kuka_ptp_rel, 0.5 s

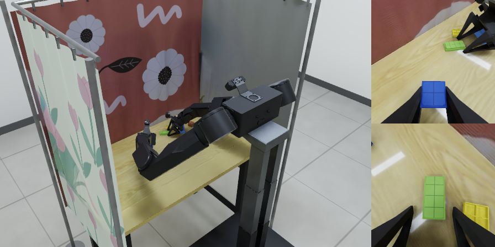R joints -53 1 40 -19 -16 38 18, 621 -19 13, 40 56 -73, 81 -58 0, 56. L joints 39 -31 -50 63 44 -23 -20, 573 159 78, 59 -58 -55, -70 -71 0, 31. Camera -789 1011 1269, 64 -52 -56, -64 -77 0

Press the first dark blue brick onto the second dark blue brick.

R: PTP_REL {A1 -0.03, A2 0.00, A3 0.01, A4 0.05, A5 0.01, A6 0.00, A7 -0.03}
R: GRIP(55.0)
L: PTP_REL {A1 -0.78, A2 0.08, A3 -0.81, A4 -1.83, A5 -0.26, A6 -0.63, A7 -0.24}
L: GRIP(0.0)
